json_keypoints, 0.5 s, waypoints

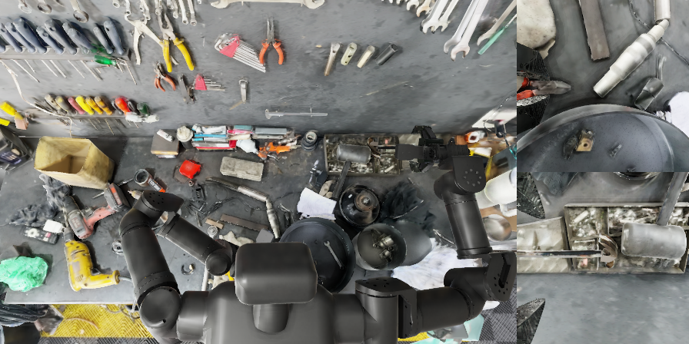R 543 -509 216, 48 0 -88, 88 0 48, 95. L 182 2 16, 28 -26 -92, -50 -86 9, 20. Camera 55 19 1273, 34 1 -94, 1 -100 -1
{"right": {"points": [484.6, -509.5, 320.7, 492.4, -509.3, 187.9, 592.7, -509.3, 243.3]}, "left": {"points": [147.6, 33.1, 126.5, 171.7, -15.3, 17.6, 191.4, 18.8, 14.0]}}

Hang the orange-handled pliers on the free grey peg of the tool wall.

{"right": {"points": [484.5, -509.6, 320.8, 492.4, -509.5, 188.0, 592.7, -509.4, 243.5]}, "left": {"points": [151.3, 29.0, 128.5, 187.1, -7.1, 19.3, 194.8, 11.3, 17.6]}}
